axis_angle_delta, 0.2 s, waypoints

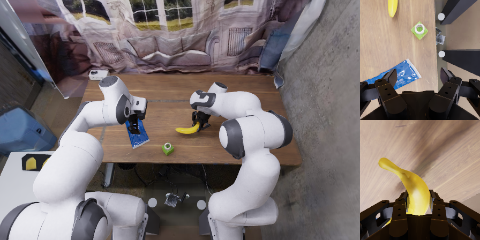R 488 -114 101, -24 33 -91, -77 -64 -3, 31. L 386 189 308, 1 -16 -99, -100 6 -2, 72. Camera -101 -15 1155, 52 0 -85, 0 -100 0

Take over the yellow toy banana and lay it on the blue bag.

right position: 0.4 5.3 5.7; rotation: -0.62 0.71 -0.34 1.5; gripper: 0.0
left position: 7.3 -5.4 -2.5; rotation: -0.88 0.19 -0.44 12.2; gripper: 7.3
